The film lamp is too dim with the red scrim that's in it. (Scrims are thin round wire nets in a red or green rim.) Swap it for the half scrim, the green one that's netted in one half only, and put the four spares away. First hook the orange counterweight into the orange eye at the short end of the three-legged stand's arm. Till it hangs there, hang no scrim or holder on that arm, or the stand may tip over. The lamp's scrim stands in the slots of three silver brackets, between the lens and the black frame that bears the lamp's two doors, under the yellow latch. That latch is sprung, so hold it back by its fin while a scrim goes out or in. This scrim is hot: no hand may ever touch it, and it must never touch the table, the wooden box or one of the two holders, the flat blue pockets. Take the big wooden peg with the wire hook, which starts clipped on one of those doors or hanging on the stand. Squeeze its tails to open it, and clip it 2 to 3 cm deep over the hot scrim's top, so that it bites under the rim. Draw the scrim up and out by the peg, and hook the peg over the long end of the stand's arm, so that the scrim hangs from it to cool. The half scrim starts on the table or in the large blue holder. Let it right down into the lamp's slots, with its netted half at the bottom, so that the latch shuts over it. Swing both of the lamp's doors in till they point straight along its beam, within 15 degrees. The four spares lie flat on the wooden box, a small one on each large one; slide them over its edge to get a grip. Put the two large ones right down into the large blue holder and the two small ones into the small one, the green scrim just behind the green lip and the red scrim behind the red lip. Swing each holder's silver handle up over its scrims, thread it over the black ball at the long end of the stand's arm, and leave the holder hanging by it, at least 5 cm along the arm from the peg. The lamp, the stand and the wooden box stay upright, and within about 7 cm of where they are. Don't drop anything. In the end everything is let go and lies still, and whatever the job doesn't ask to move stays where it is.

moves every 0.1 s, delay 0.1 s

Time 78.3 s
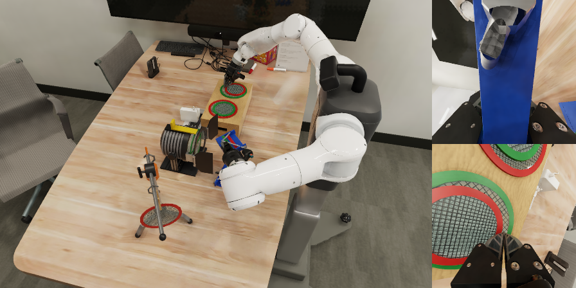C545 R507730590459591498409459494000e581628545 L499725474470521593532594489020e508653364

R520502494e525497507
R519502493
R519502493
R520502493
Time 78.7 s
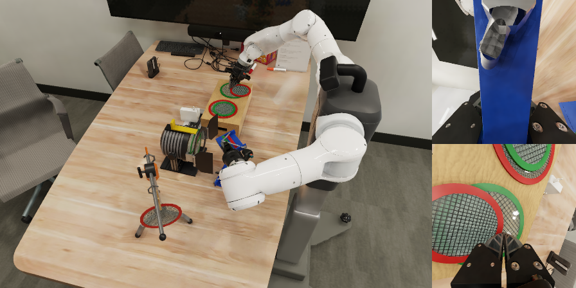C545 R514730588459591498409459494000e590626547 L499725474470521593532594489020e508653364

R520503493
R512502496
R505502498
R503502499
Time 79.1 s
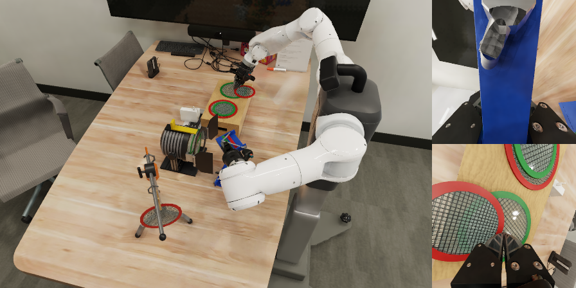C545 R519730586459591498409459494000e596625547 L499725474470521593532594489020e508653364

R503503499
R503503499
R503502499
R502502499
R502502499
R502502499
R500490500
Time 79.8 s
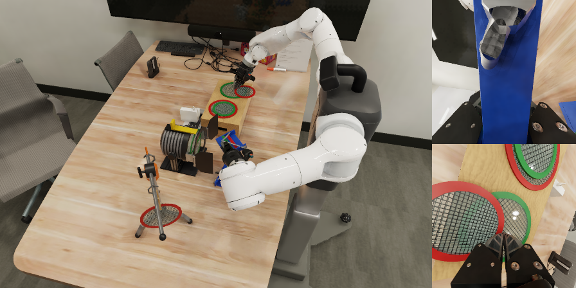C545 R519730586459591498409459494000e597624547 L499725474470521593532594489020e508653364

R498478500
R501468499501501504528
R509466497502502505528
R521476495501502505518
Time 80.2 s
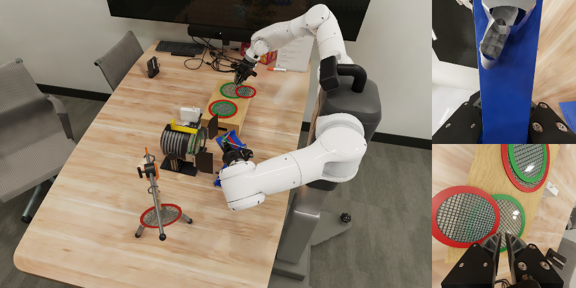C545 R522722586459591499409459495017e603621546 L499725474470521593532594489020e508653364

R527480496501501505500e536486492
R540494495499500508500e533482488
R546501496498500512500
R547512495497500516500
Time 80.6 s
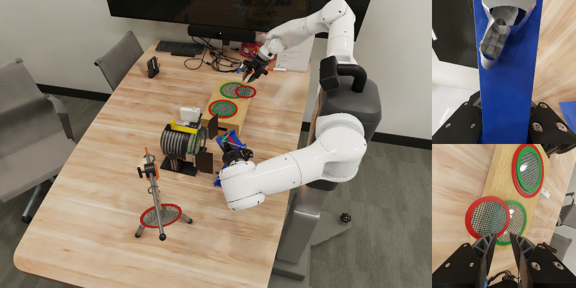C545 R536717584450586499414450495027e617615543 L499725474470521593532594489020e508653364

R540515495497498521500
R530516494496498523500
R522514497496499524500e500526511
R512512498497499527500e493536514
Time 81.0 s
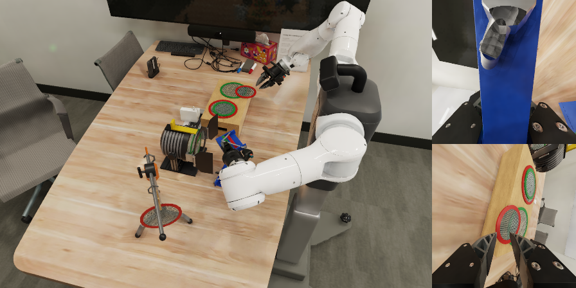C545 R551723580425565493435424496027e624619543 L499725474470521593532594489020e508653364

R510514498498498527500
R504511497498498527500
R499507499498499527500
R494504499499499526500
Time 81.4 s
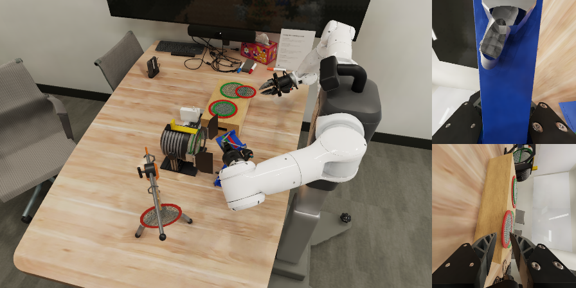C545 R553728577405529488471404499027e623640547 L499725474470521593532594489020e508653364

R492503500499499524500
R487500503500500515500
R482498506501500507500e504524493
R481494508502500504500e506514495
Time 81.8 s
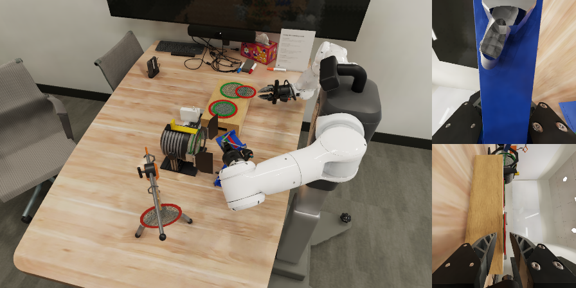C545 R549730575401502486498400501027e622660546 L499725474470521593532594489020e508653364

R485497508
R491496506501501501472
R497496503500500501472
R498496503500500501487
